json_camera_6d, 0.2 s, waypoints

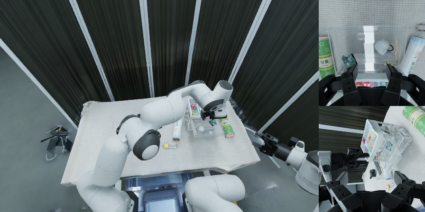R 530 183 811, -61 -35 71, 31 72 62, 85. L 329 82 978, 2 56 83, -100 6 -2, 53. Camera 1078, -3 -63 -77
{"right": {"position": [0.530, 0.183, 0.811], "rotation": [0.728, -0.602, 0.327, 0.311, 0.717, 0.624], "gripper": 0.085}, "left": {"position": [0.329, 0.082, 0.978], "rotation": [0.064, 0.824, -0.563, -0.998, 0.062, -0.021], "gripper": 0.053}}

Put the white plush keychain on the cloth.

{"right": {"position": [0.535, 0.185, 0.800], "rotation": [0.723, -0.591, 0.359, 0.306, 0.739, 0.601], "gripper": 0.085}, "left": {"position": [0.329, 0.082, 0.978], "rotation": [0.064, 0.824, -0.563, -0.998, 0.062, -0.021], "gripper": 0.053}}
